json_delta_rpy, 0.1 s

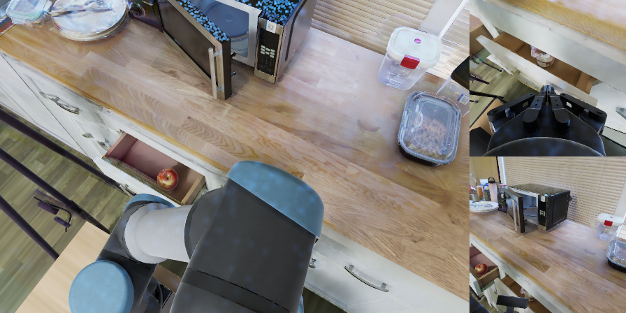R 313 -241 -90, 53 25 -81, 50 -86 7, 1. Camera 81 -239 879, 39 23 -89, 51 -86 0

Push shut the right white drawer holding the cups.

{"arm": {"position": {"x": 4.5, "y": 0.5, "z": -0.4}, "rotation": {"roll": 0.4, "pitch": -0.4, "yaw": -1.7}, "grip": 0.00}}
